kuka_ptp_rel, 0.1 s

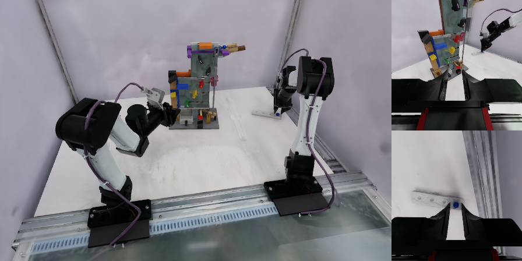R joints -18 114 75 -15 -2 -2, 444 -452 38, 56 -16 -82, -28 -96 0, 28. L joints -27 81 17 74 17 -3, 314 87 200, 71 -69 17, -70 -72 1, 36. Camera -472 137 727, 76 -14 -63, -17 -98 0

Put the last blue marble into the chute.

R: GRIP(28.0)
L: GRIP(36.0)
